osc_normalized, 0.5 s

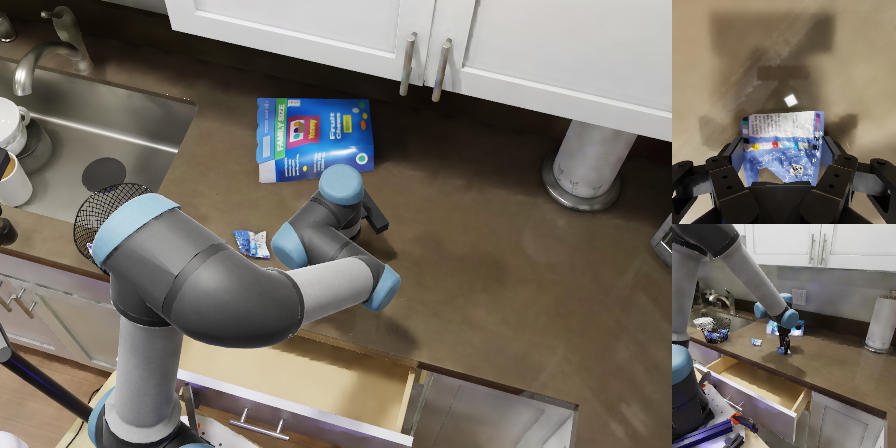R 522 69 16, 0 0 -100, -47 -88 0, 67. Camera -84 -296 1371, 43 27 -86, 53 -85 0

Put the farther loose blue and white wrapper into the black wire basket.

[-0.118, 0.224, 0.472, -0.001, 0.013, 0.212, -0.35]
